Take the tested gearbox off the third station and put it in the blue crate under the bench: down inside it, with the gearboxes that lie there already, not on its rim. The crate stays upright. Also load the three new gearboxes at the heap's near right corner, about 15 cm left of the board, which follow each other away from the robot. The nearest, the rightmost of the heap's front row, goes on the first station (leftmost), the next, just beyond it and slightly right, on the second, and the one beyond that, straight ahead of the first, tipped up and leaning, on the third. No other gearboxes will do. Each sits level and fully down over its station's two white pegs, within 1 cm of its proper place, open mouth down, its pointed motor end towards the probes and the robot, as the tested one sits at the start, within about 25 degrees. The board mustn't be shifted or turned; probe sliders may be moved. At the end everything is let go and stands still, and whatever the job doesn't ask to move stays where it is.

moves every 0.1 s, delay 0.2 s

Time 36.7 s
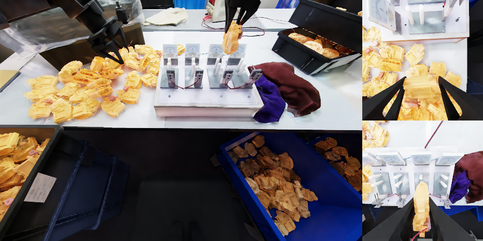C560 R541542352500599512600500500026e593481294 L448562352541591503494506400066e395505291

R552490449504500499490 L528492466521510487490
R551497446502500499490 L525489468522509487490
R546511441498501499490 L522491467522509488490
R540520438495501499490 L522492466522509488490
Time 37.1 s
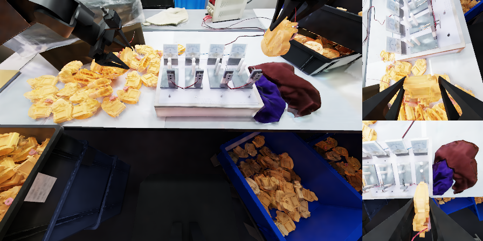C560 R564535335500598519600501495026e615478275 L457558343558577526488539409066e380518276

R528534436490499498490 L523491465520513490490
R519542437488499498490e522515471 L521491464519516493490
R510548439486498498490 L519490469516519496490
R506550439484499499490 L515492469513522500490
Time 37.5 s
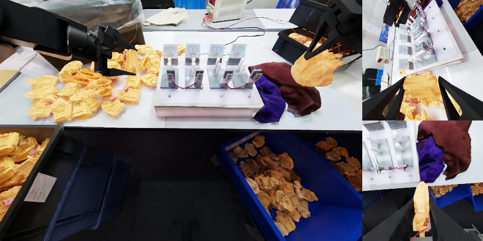C560 R579543312503599510600498492026e629483258 L465554332574556537484568428066e374526265

R504553440484499500490 L512491476510522504490
R504557437482499499490 L510491479507523506490
R504555436481499499490 L510487484507523507490e508499517
R503553437482498499490 L513487484506524507490e511497521
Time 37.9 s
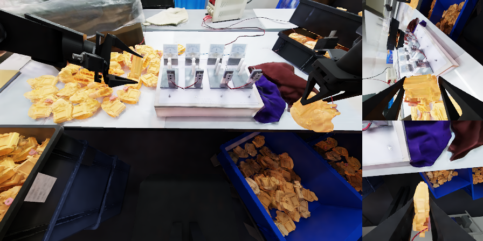C560 R581562292505600492600495492026e633489255 L470552320582553520463577448066e373527263

R504553437482500500490e509542503 L514487484507524506490
R504552435481500500490e509547501 L512487484507524508490
R504551438482500500490 L512492481505524509490
R505548443485499500490 L512493481506525508490
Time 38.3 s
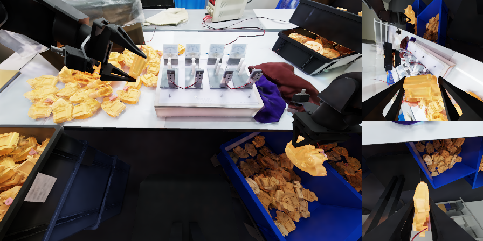C560 R583583270508595469599490494026e635502258 L473547313579561497440576473066e377524270

R512550446486499499490 L511493481506525508490
R519553447486498497490 L510494481505524509490
R531556458491497495490e506539486 L511493482506524509490
R537557464494495495490e507538481 L510494482506524509490
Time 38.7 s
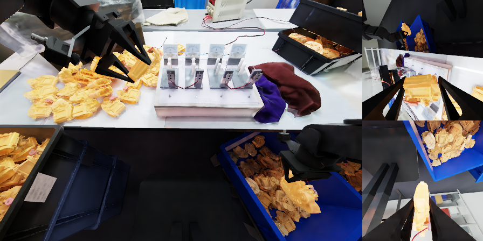C560 R585603250509588453600490501026e636517260 L476544306566572476427568502066e381516278

R544556468497497494490 L509495486505520507490
R551554484504493493490 L507497490503515506490
R558551491506491493490e506516480 L504500496502507503490e507482504
R562549492507489493490e507516475 L502500499e503483499
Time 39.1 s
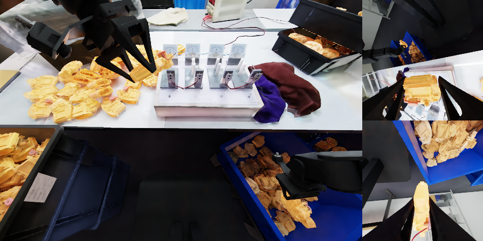C560 R597626240518587454598487513026e637530256 L479541299548580464425559530066e387508284

R566546497510491493490 L498500501
R567544507513490493490
R568543508513488493490
R568544503511487493490e500522485 Le500491497
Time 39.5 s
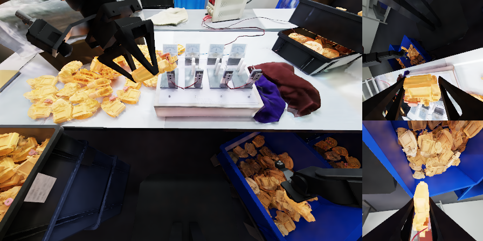C560 R617646241528592472594480528026e638536250 L480541298545582463425557535066e389502285

R564546501510487493490e497530486 Le500488497
R561546504511490494490 L497500503
R551545509509491495490
R544545509507494495490
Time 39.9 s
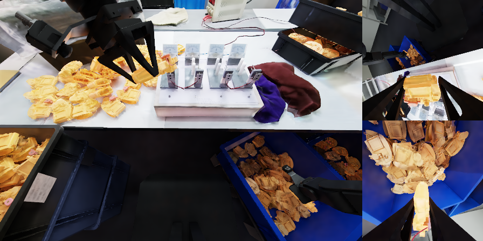C560 R640664243536593496586469541026e637545247 L480541298544582463425557535066e389500284

R533544501503497496490
R528542497501498495490 Le501489498
R522531499502500496490e481535492 Le501487497
R517522499501501497490e485526491 L498499502
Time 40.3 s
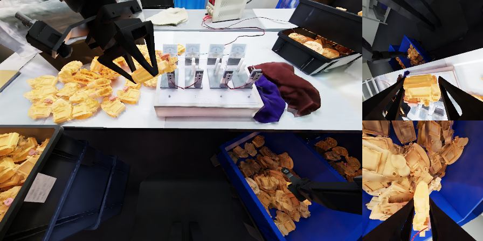C560 R652683246537593507581464546026e630561248 L481541297545581462426557535066e389500284

R513508497
R511501497500501497490
R505499496
R504500496
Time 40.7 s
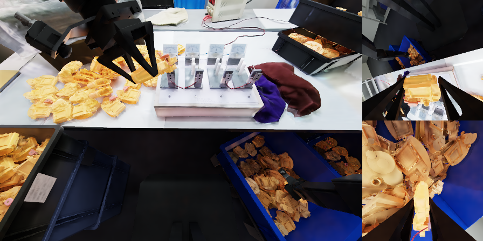C560 R656690247539592508580462546026e624571247 L480541298544582463425556535066e389497283

R503500497
R503500496
R502500496
R502500496
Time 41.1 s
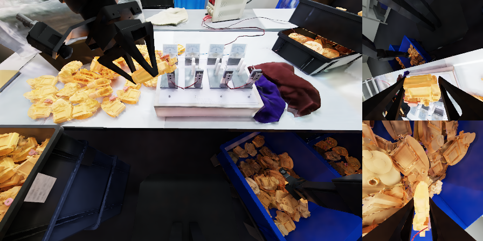C560 R657690247540591508580461546026e624571247 L480541298544581463425557535066e389497283

R502500499
R502499500
hold
hold
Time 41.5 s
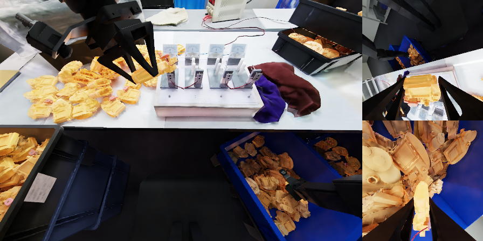C560 R657690246540591508580461546026e624571247 L480541298544581463425557535066e389497283

hold
R499500500500500500534
R499501499500500500534
R498501499500500501527
R499501499500500501507
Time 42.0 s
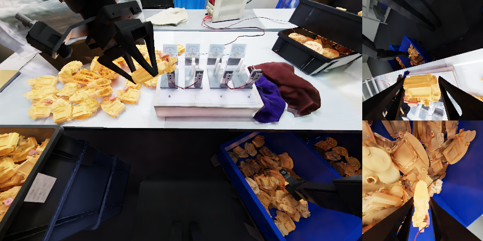C560 R657690246540591508580461546042e624571247 L480541298545581463425557535066e389497283

hold
hold
hold
R494487498
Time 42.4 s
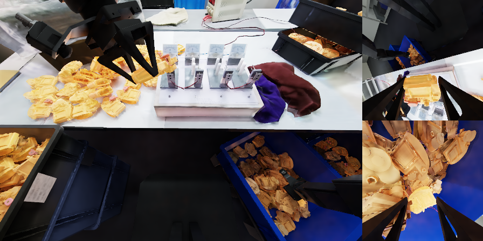C560 R657690246540591508580461545058e624570247 L480541298545581463425557535066e389497283

R488474497
R473455496498498503500
R463443503497497504500
R443447504492494510500
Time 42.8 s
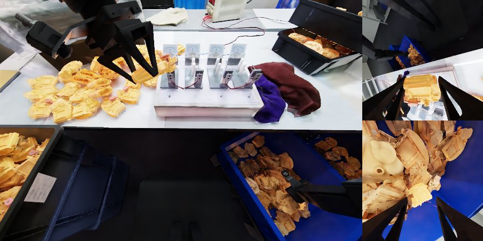C560 R656683244542590507579459546058e629564246 L480541298545581463425557535066e389497283

R432454504487491513500
R428460509484489514500
R427462514483488514500e509470499
R434461514484487513500e506477499
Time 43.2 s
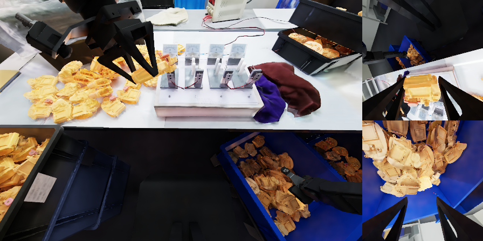C560 R638663245535594495577474558058e638544246 L480541298545581463425557535066e389497283

R436461516486488514500
R438458520488486513500
R438457521491486513500
R438455522494484515500
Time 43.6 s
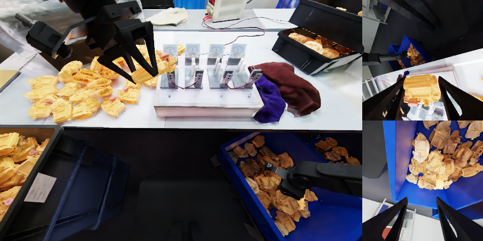C560 R613649247521594473566506574058e640536247 L480541298545581463425557535066e389497283

R439453522496482516500
R440451523500481516500
R441449523503480517500
R446445521507479518500e501490502
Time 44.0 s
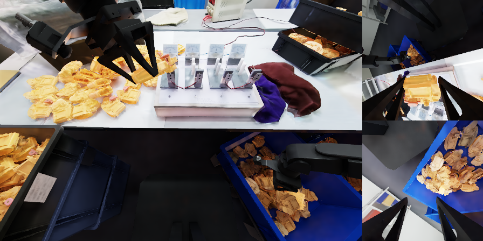C560 R592631253511593465546527585058e640531250 L480541298545581463425557535066e389497283

R449443523511478519500e501489500
R452441520512479520500
R456441521513479519500
R457441521514479519500
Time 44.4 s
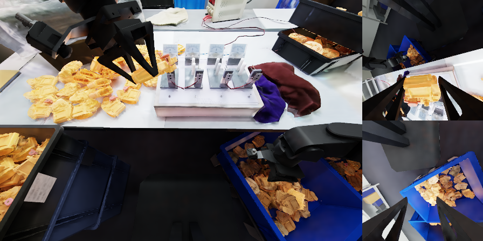C560 R573610260496596473513528595058e639527252 L480541298545581463425557535066e389497283

R455441521514478519500
R455441522515479519500
R456443525517480518500
R459444527518481518500
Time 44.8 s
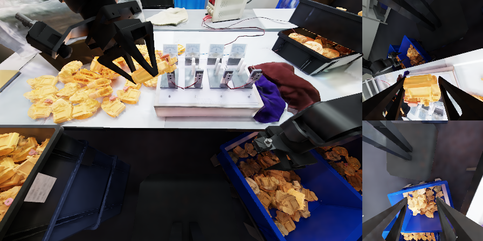C560 R556587268476596484480511597058e639521255 L480541298545581463425557535066e389497283

R458444528519481518500
R460446533520485518500e487499524
R460447537520486518500e486503525
R462448543521489519500
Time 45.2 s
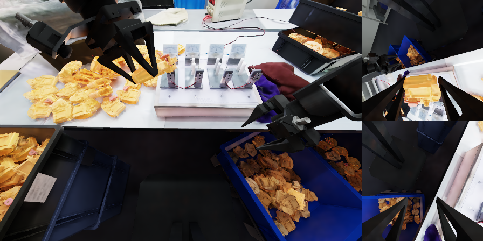C560 R540565277454589496456480587058e635518263 L480541298545581463425557535066e389497283

R462449544521490519500
R463447544522491519500
R462447543522490519500
R453462539518491517500
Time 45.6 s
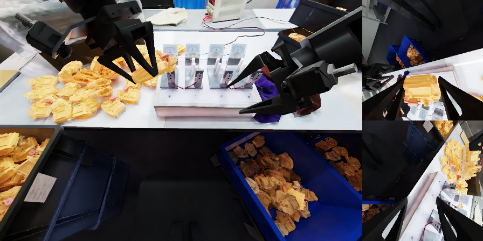C560 R525546291432572510451445567058e629521273 L480541298545581463425557535066e389497283

R445479536513493515500
R450500519505495508500
R462509510500499504500
R482509506e482514512
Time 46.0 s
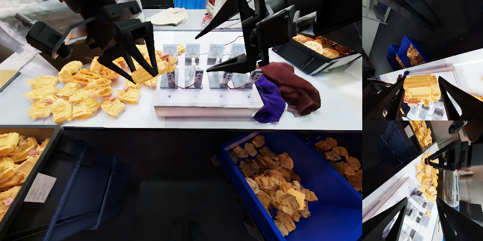C560 R506533306417553516458421544058e617529286 L480541298545581463425557535066e389497283

R494508503e492509505
R498502502
R499498503
R499498503
